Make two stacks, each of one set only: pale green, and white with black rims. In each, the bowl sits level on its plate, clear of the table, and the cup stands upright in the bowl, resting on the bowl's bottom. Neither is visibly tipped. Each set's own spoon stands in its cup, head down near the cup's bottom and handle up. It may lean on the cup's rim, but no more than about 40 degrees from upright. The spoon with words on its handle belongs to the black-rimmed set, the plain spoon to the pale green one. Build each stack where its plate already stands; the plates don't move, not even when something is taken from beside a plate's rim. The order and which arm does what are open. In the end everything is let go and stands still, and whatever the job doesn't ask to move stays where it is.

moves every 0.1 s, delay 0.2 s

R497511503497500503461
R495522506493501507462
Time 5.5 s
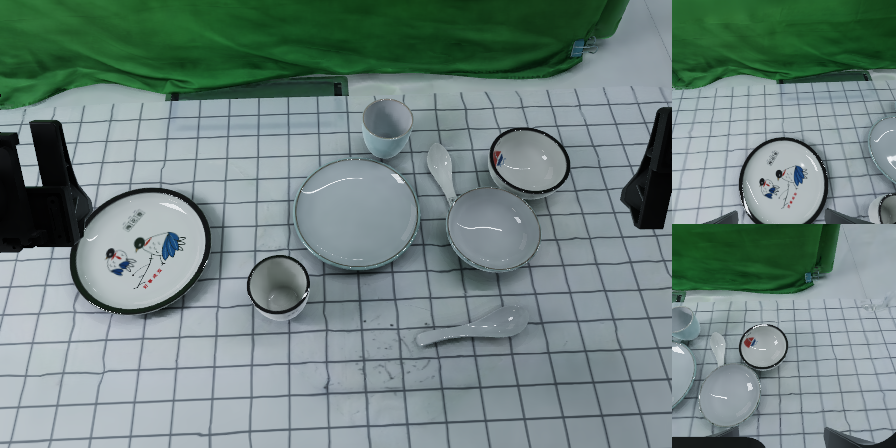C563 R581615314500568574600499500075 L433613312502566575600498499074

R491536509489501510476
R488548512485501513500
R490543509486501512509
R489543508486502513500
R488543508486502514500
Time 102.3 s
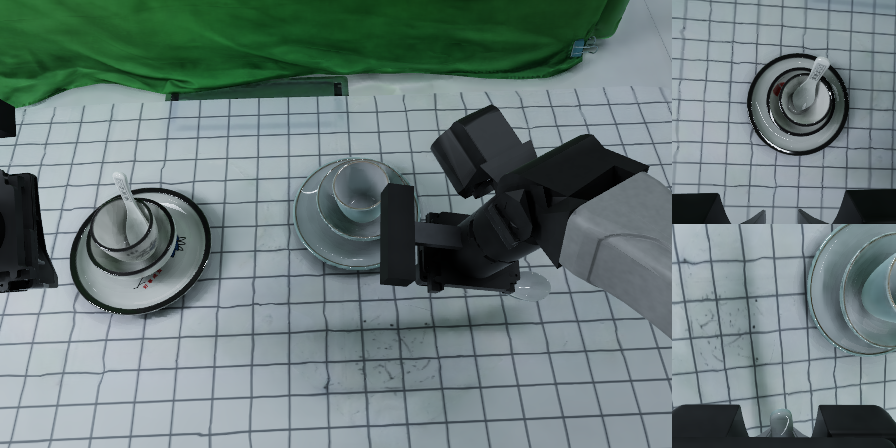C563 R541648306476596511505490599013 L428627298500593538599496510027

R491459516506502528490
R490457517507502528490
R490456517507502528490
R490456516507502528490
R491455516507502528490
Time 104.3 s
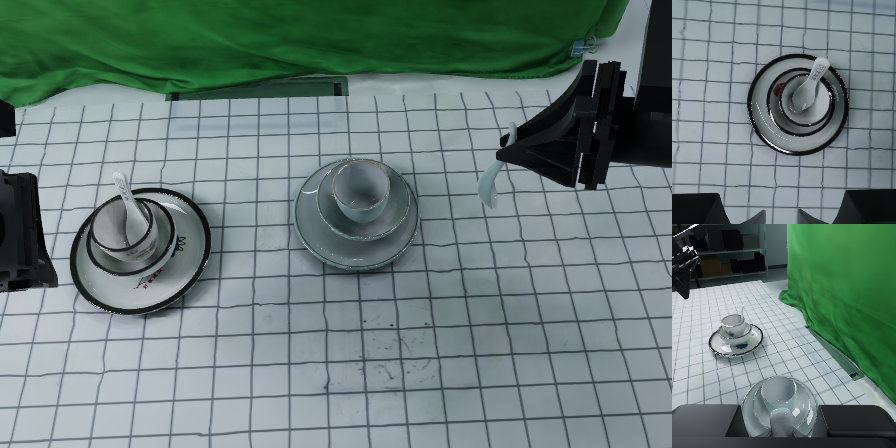C563 R543615328410528533535500594013 L428627298500593538599496510027

R499497498
hold
R499502500
R499502500
R499502500
hold
R500502500
R500502501
hold
R500502501
hold
hold
R501502501
R501502501
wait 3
R489502505
R478502508
R465501514
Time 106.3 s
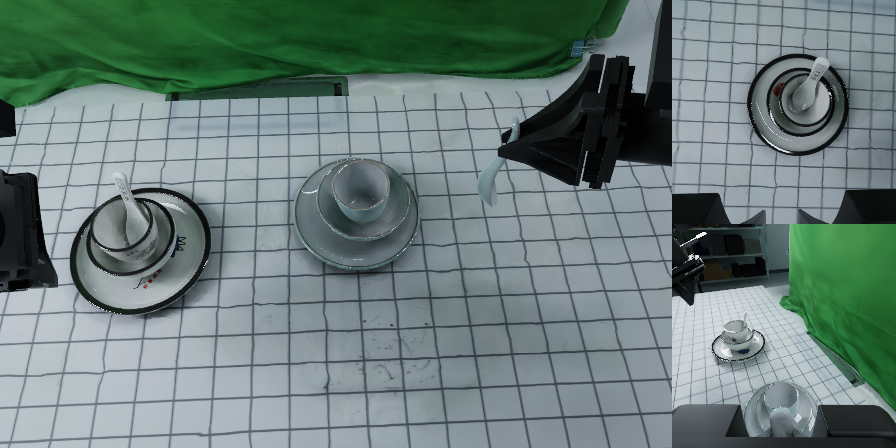C563 R542612327410527534535500594013 L428627298500593538599496510027

R460500519
R471498519
R472494523503503501490
R470491524504503501490
R473491523504503501490
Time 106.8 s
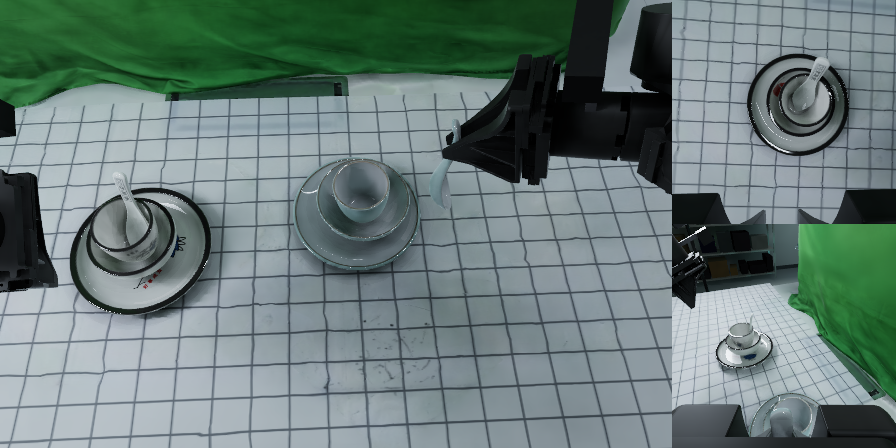C563 R528615329409529530531502595013 L428627298500593538599496510027

R468493521503502501490
R466494521502503501490
R472494520502503501490
R473505519503503502490
R476516518502503502490
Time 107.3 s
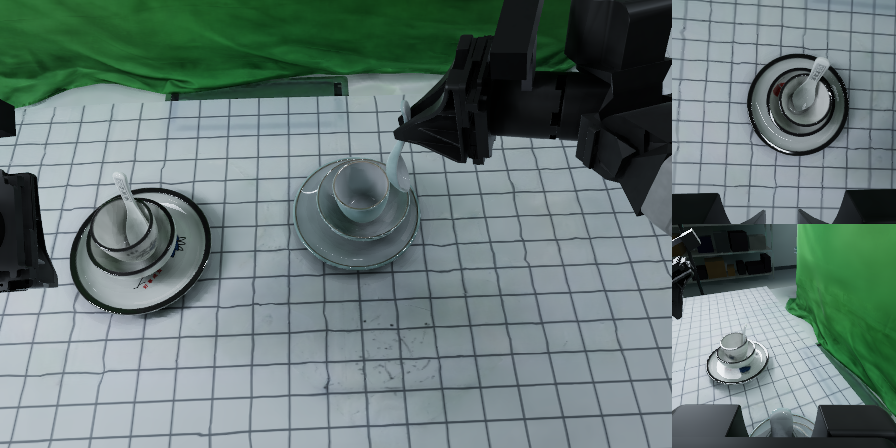C563 R516614335409529530532501595013 L428627298500593538599496510027

R484515516502503501490
R490527512
R496532508
R498532506
R499533505
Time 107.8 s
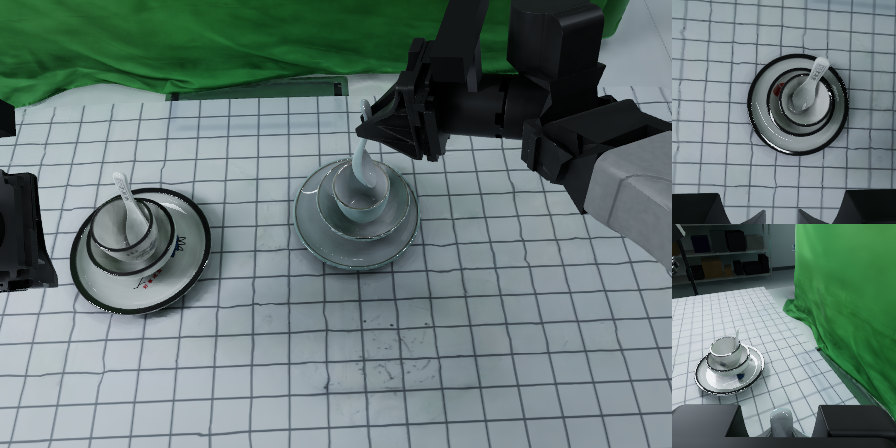C563 R508620338409528532533500594013 L428627298500593538599496510027

R498528504
R498522503
R498518503
R498515503
R498514502
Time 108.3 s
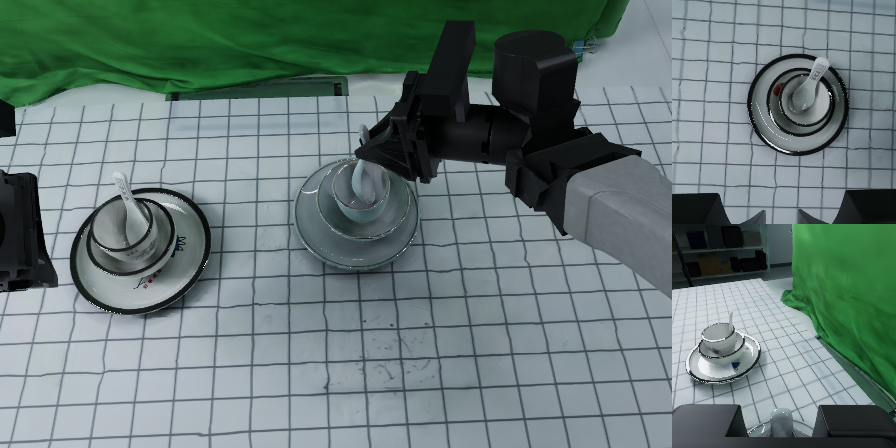C563 R508630339410528532534500594013 L428627298500593538599496510027

R499514502
R499515501
R499516500
R499516500
R499513500
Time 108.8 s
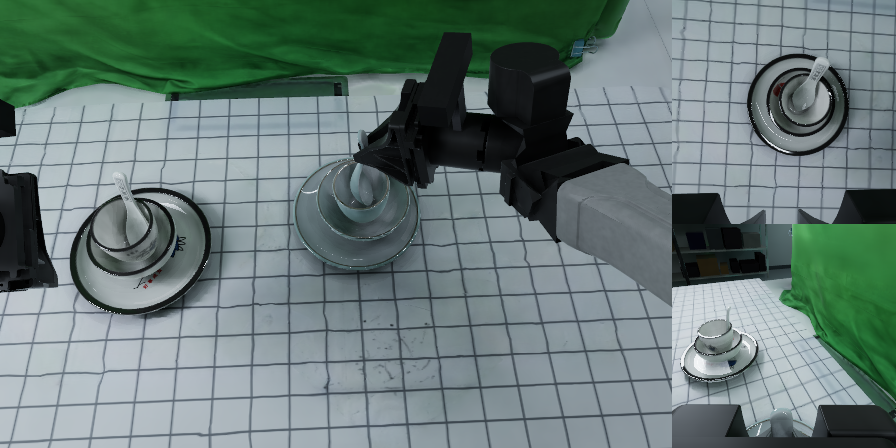C563 R508634340410527533534499594013 L428627298500593538599496510027

R499509500
R499507500
R499507499
R500507499
R500506499
